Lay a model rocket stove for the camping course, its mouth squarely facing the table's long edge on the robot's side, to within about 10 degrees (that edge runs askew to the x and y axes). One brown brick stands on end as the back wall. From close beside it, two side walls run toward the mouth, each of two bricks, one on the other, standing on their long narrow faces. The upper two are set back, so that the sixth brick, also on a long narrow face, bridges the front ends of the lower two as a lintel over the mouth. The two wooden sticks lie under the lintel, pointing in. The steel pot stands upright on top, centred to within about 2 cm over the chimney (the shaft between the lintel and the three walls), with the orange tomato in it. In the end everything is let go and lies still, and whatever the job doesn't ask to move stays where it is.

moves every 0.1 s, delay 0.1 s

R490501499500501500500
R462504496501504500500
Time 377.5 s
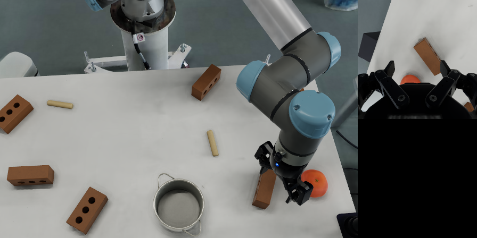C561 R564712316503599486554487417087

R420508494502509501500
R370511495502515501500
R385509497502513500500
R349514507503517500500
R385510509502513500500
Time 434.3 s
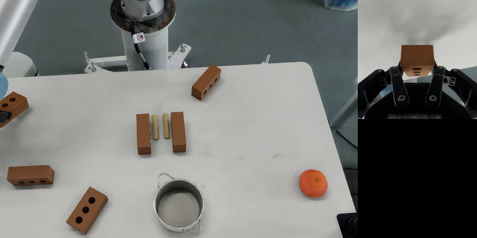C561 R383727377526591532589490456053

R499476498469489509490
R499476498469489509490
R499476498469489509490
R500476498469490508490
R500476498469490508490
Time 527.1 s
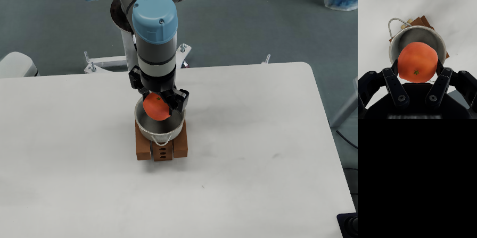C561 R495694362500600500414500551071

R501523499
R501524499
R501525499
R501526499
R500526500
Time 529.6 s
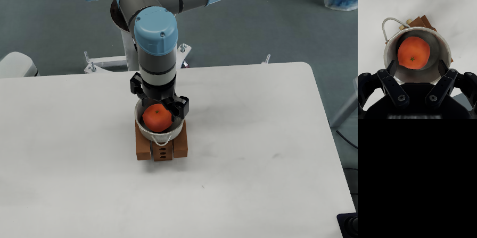C561 R495699362500600500414500551082

R500476500
R500475500
R500475500
R500474499
R500476499
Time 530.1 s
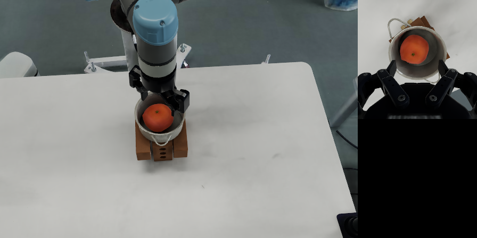C561 R495692362500600500414500551082

R500481499
R500487500
R500492500
R499495500
R500496500
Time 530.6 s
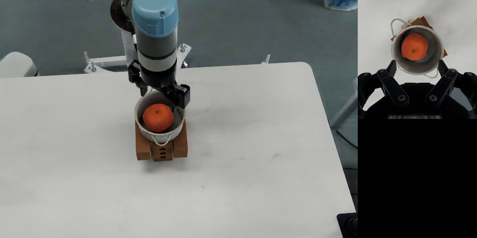C561 R496688362500600500414500551082

R500497500
R500497500
hold
hold
hold
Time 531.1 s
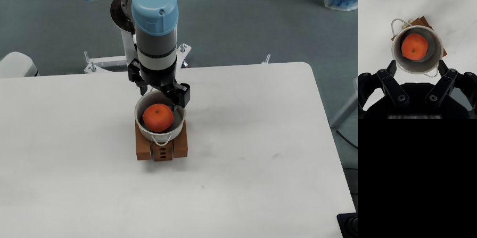C561 R496687362500600500414500551082

hold
hold
hold
hold
hold
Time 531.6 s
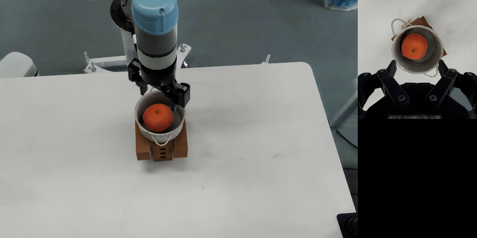C561 R496687362500600500414500551082

hold
hold
hold
hold
hold
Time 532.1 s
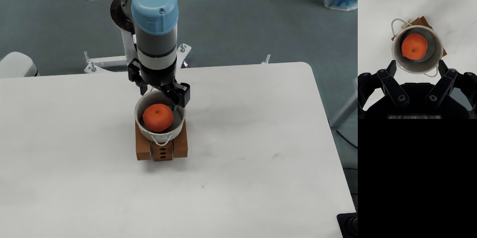C561 R496687362500600500414500551082

hold
hold
hold
hold
hold
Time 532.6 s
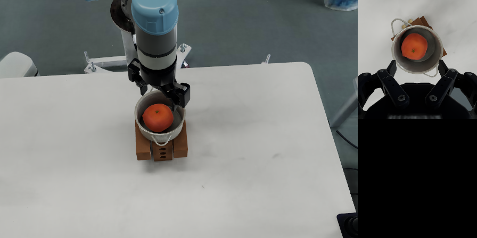C561 R496687362500600500414500551082

done
